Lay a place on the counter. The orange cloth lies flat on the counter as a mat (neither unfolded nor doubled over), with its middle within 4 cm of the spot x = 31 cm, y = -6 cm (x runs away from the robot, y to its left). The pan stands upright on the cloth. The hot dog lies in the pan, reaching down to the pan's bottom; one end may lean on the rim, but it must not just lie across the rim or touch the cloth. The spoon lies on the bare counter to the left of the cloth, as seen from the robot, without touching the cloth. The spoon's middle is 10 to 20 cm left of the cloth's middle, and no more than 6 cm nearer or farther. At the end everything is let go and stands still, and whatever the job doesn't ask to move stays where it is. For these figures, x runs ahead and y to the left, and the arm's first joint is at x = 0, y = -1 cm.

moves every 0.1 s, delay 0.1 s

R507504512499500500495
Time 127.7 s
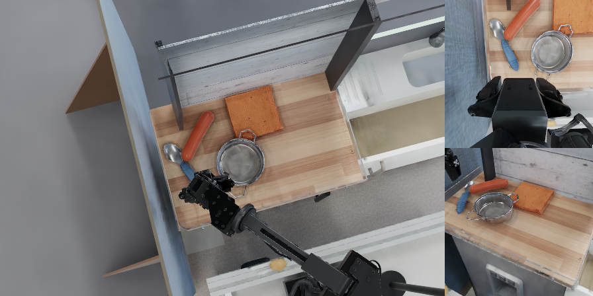C580 R494797282497599515403501475056

R512508523498499500495
R516510529497501500500
R515513529497501500495
R514513530497501500495
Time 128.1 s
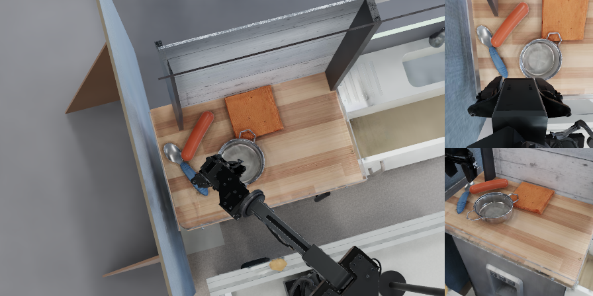C580 R501800291499599511403502475050

R513512529497501501500
R514513530497501501495
R514515530497500500495
R514515530
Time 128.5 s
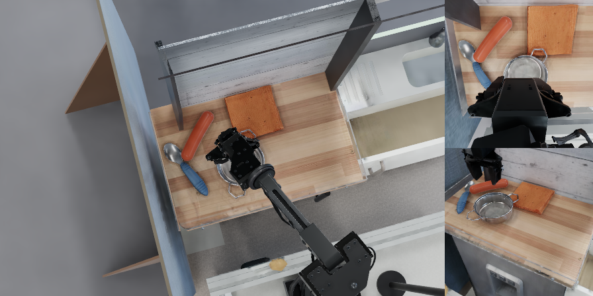C580 R508805302499600507403501475043

R514516529498501500500
R513516529497501501500
R512515527497500501500
R507511517
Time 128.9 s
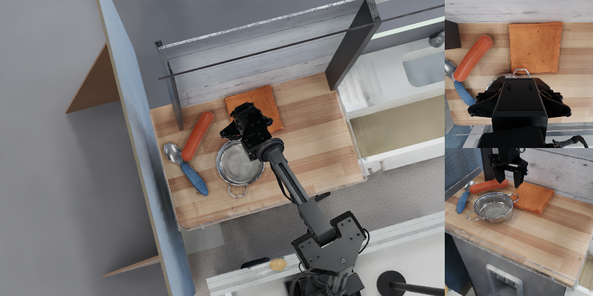C580 R515810314499600505403500475043

R505509513
R503509513498499500500
R504509513
R503508511
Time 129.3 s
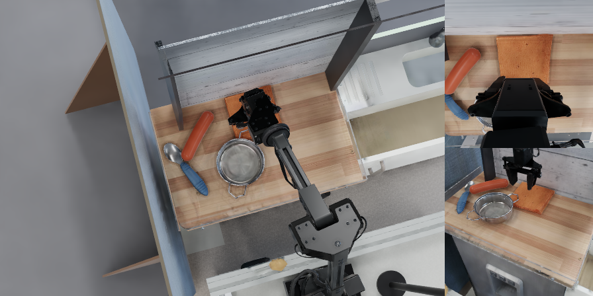C580 R518813319499600503403500476043

R501506508
R500506506
R500505505498499500500
R499505506
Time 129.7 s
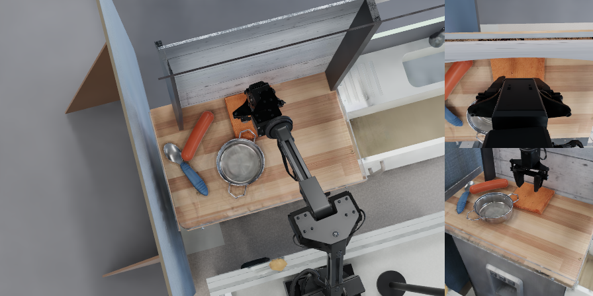C580 R520815322499600503403500476043

R499505506
R499504505
R498503502
R497502500
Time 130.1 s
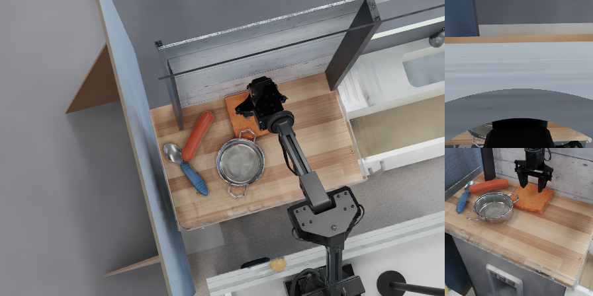C580 R521816324499600502403500476043

R496501500
R496501500
R496502499
R496502499
R496501500
R496501500
R496502499
R496502499
R496501500
R496501500
R496502499
R495513497
R494523495
R494527495
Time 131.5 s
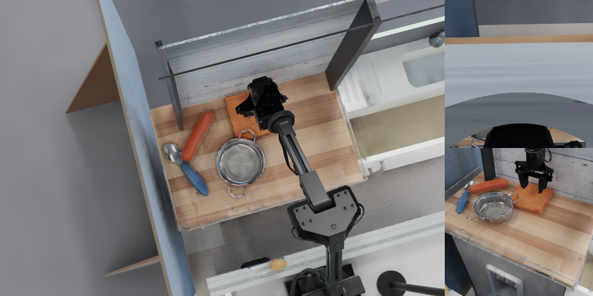C580 R521819324499600503403500476043

R494524496
R494517498
R495513498
R501508501
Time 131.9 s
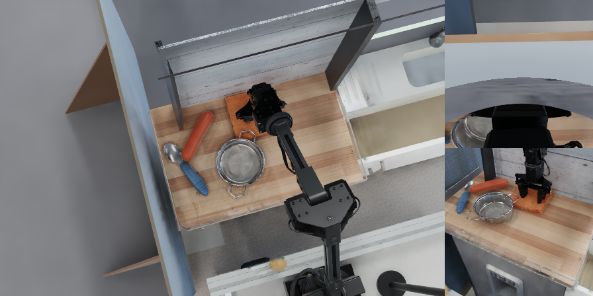C580 R521825323499600502403500476043

R507507503
R518507500
R529506498
R535506491
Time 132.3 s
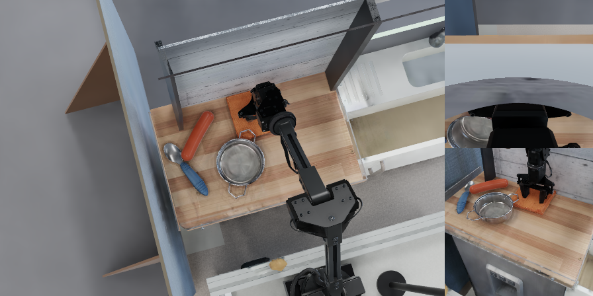C580 R525825324497600503403498474043

R534506486498502500500
R531506481497502500500
R529506478497501500500
R527506476
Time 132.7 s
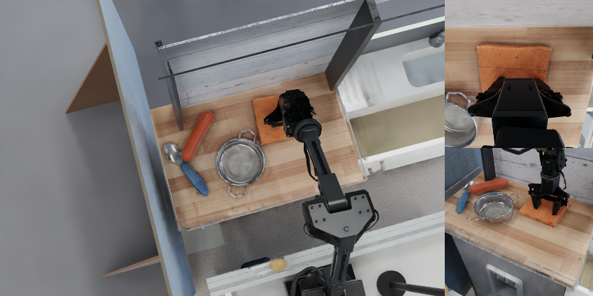C580 R537825319497600504403498475043

R526506474
R521506478
R516507482497501499500
R507502488
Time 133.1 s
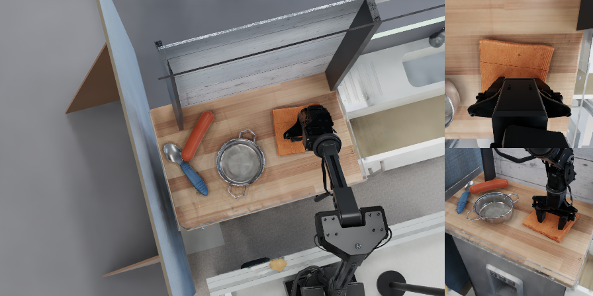C580 R545825312497600504403498476043

R503498492
R501484496
R499469498
R498475502
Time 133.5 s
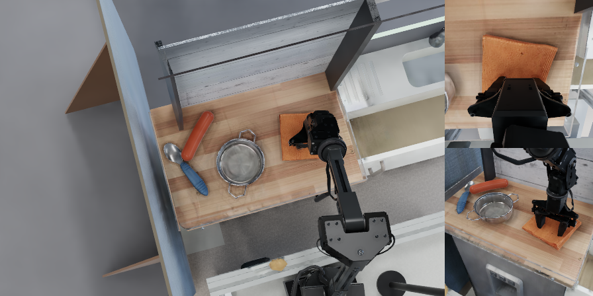C580 R547821308498600498403498477043

R497489504
R497499502
R497499501
R497500501
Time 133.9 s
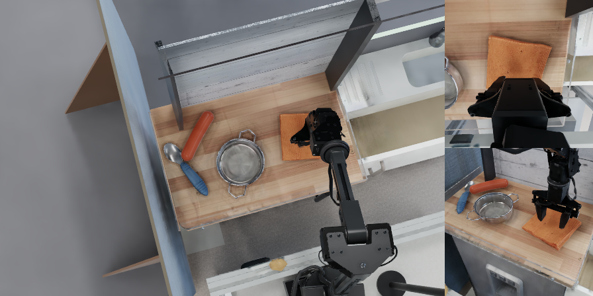C580 R547818309498600501403498477043

R497500501
R497500501
R497500501
R497500501
R497500501
R498500501
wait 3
R486495494500501501491
R473489489500503501491
R472488489500502500495
R470492487501502500494
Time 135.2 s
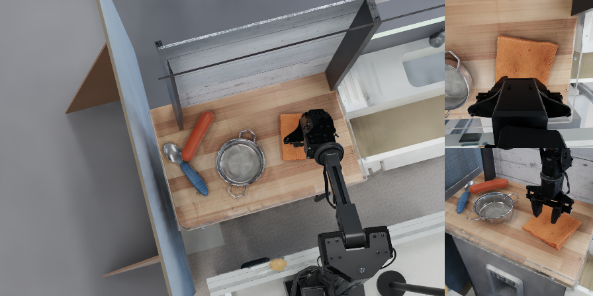C580 R541815307497600501402498480034

R471496486500503500495
R471497487500501500500
R482498492
R486501493500500500500
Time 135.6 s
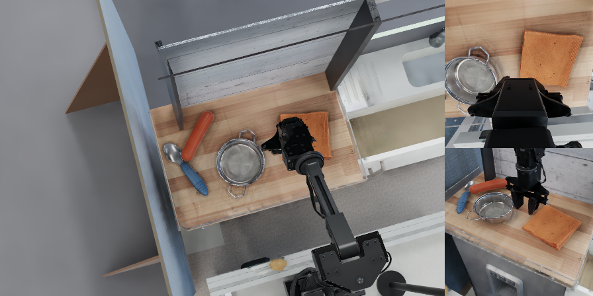C580 R531814303498600500401498483030

R487502493500502500500
R486503493
R487503493501500500500
R490502496
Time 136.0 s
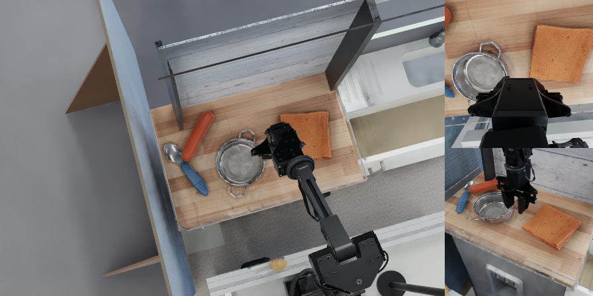C580 R527815300498600499401498486030

R491502496500500500500
R492502497
R492502496501501500500
R491502496
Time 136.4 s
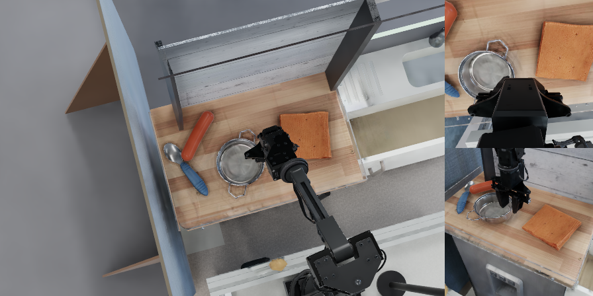C580 R524815299498600500401498487030

R494501497
R497501499
hold
hold
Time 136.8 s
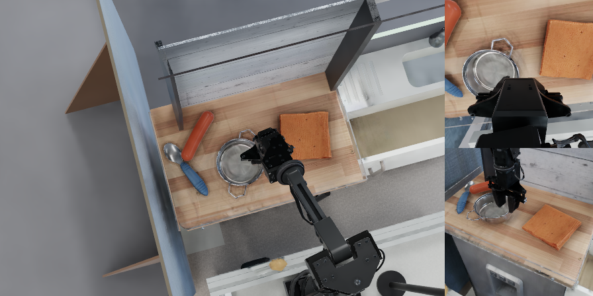C580 R523815299498600500401498487030

hold
R498510500
R498520499
R499522497
R500520497
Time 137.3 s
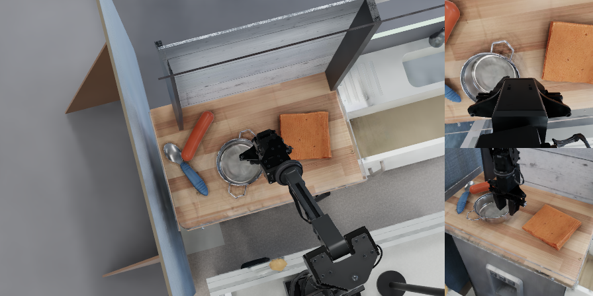C580 R522820299498600501401498487030

R499514499
R499511498
R499506498499501500470
R500503498499501500470
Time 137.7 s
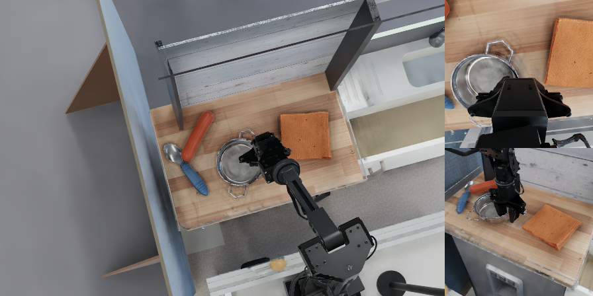C580 R522824299498600501401499487016

R500502499499500500484
R500503498499499500494
R500502498499500500494
R500502498499500500494
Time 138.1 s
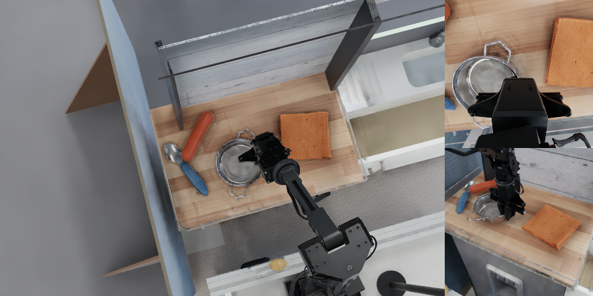C580 R522824299498600502401498489007

R500493498
R501483498
R500472499
R499464501
R498474504
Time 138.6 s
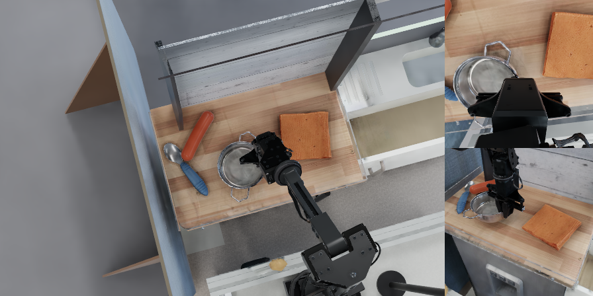C580 R523816297499600498401499488006

R499489503
R500498500
R500498500
R500498500
R500498500
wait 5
R513498506
R527497513
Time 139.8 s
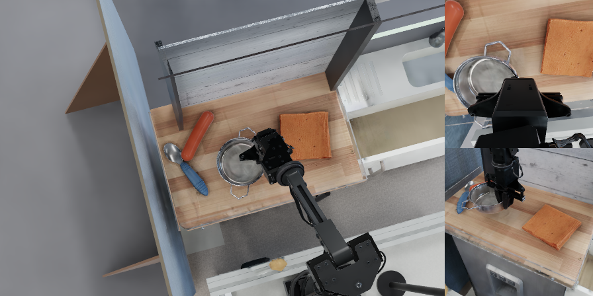C580 R523814298498600500401498486006

R528498514
R531499515
R533501515
R529502514
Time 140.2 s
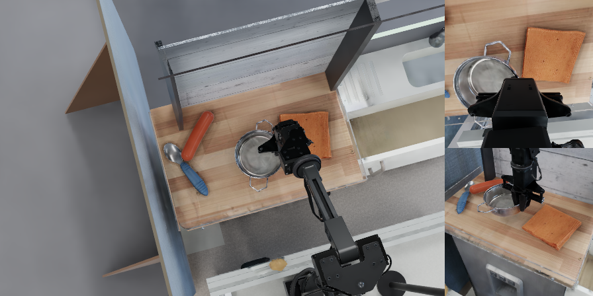C580 R535812304498600501401499485006

R529504514
R532508514
R530507513
R527508512
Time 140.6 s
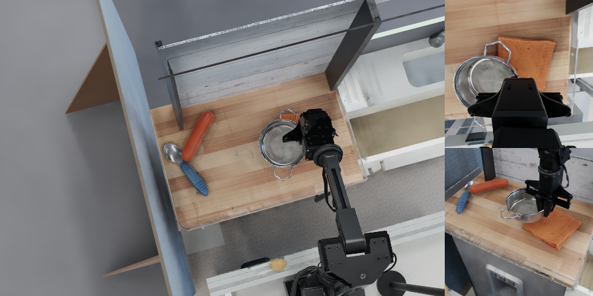C580 R546814309499600501401499486006

R523508511
R521509509
R518508508
R512505506
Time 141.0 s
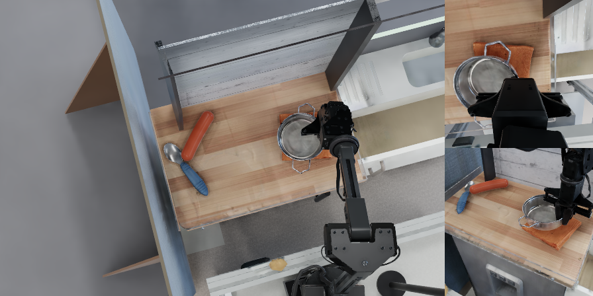C580 R554816312500600500401500486006

R506508504
R502510502
R501511501
R501510500
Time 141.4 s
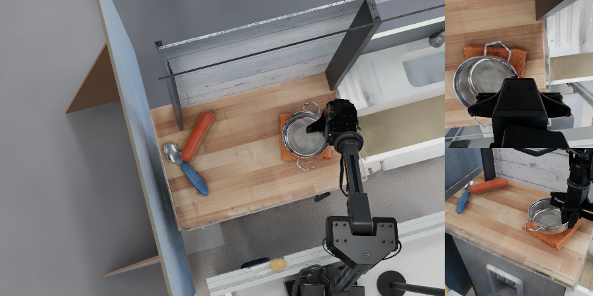C580 R555818313499600501401500486006

R501509500
R500509500
R501510500
R501508500
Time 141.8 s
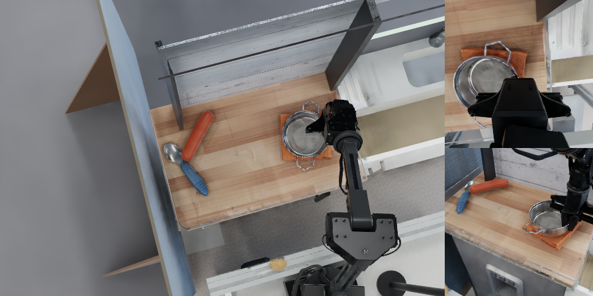C580 R555820313499600501401500486006

R501506499500501501522
R501504499500501501522
R501503500500500500516
R501503500
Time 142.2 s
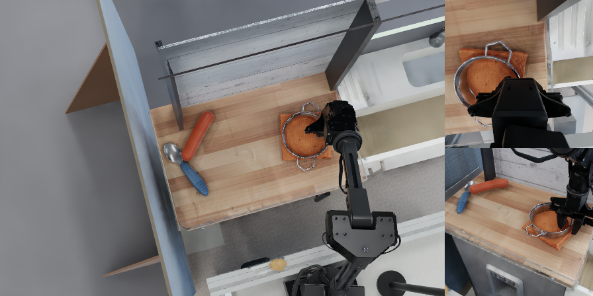C580 R555821313499600501401499487027

R500503500
R501503500
R501503500
R500503500
R501503500
R501503500
R501503500
R501503500
R500503500
R500502499
R501502499
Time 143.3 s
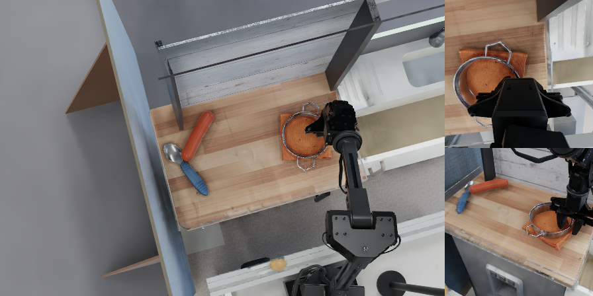C580 R556822313499600501401499487027

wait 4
R500481500
R500461500
R486466496501497500505
R472481493503495500505
R467493488501493501500
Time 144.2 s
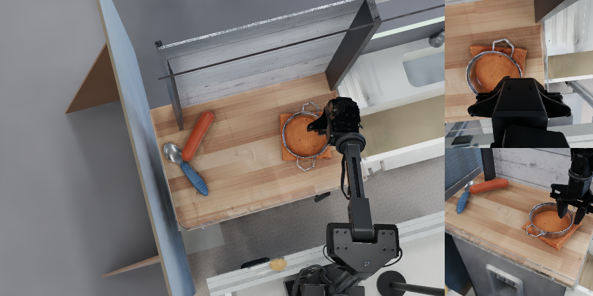C580 R552812312498600501401499484031

R463496486499491501500
R464496486500492500500
R465496487501493500500
R464497486500492500507
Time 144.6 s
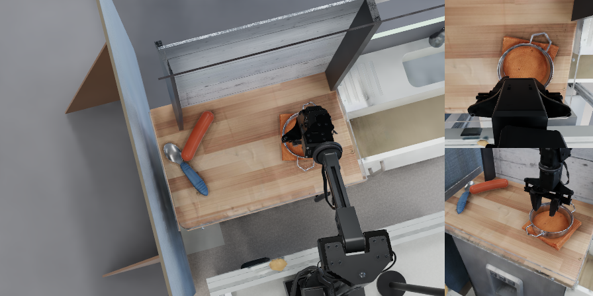C580 R539812307498600499404498474031

R463498486500491500507
R465498487501492500505
R465499486501492500500
R464500486501492500500
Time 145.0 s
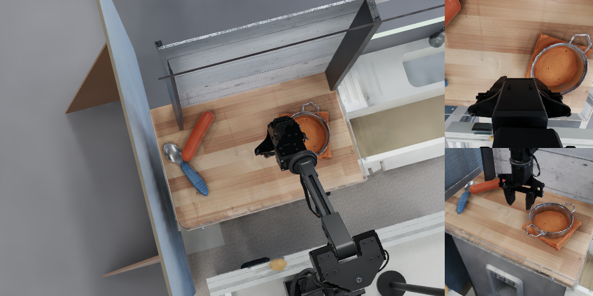C580 R526812302498600499406498465038

R466500487500492500500
R465501487501491500507
R464502486501492500507
R465503487500492500500
